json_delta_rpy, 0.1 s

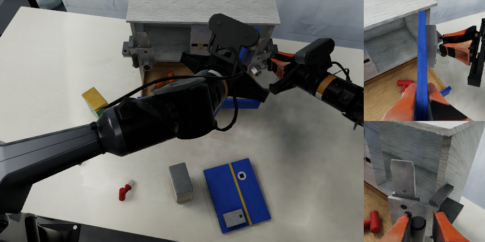R 476 -168 198, 70 65 -31, 68 -73 1, 24. L 358 -59 291, 76 -32 -56, -40 -92 -1, 8. Camera 6 -3 704, 47 6 -88, 14 -99 1

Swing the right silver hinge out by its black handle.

{"right": {"position": {"x": 0.3, "y": 0.2, "z": 0.1}, "rotation": {"roll": 0.0, "pitch": 0.3, "yaw": -0.1}, "grip": 0.23}, "left": {"grip": 0.00}}
